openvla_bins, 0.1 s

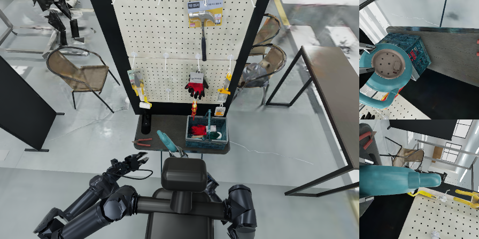R -35 195 1212, -58 -65 49, 76 -64 5, 43. L -207 222 1151, 66 -28 69, -18 -96 -23, 27. Camera 1374, 0 -53 -85

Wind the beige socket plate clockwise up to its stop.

130 126 132 92 118 131 0 136 124 135 125 130 127 65
